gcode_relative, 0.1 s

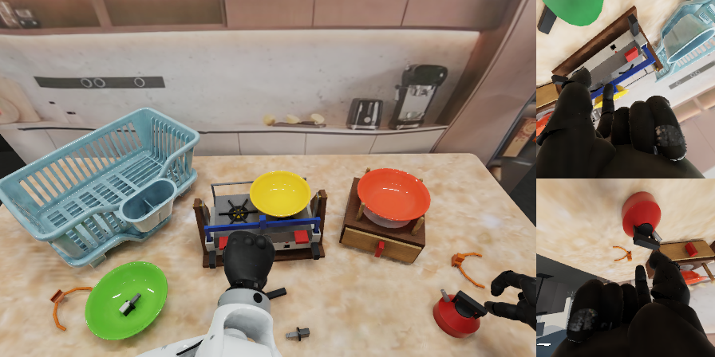R 325 -425 135, 45 46 -77, -70 71 2, 25, tips -4 -135 184, -6 -164 184, -10 -140 106, 3 -137 95, 18 -130 87. L 377 19 169, 37 -22 -90, 92 20 33, 31, tips -7 134 182, -5 175 180, -15 141 92, 4 140 85, 17 139 82. Camera 92 -13 692, 70 2 -71, 2 -100 -1

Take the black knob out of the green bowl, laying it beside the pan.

T1 G91 G1 X0.0 Y0.0 Z0.0 A0.0 B0.0 C0.0 S29.1
T2 G91 G1 X-2.3 Y12.4 Z-2.2 A-0.6 B1.0 C1.9 S29.6
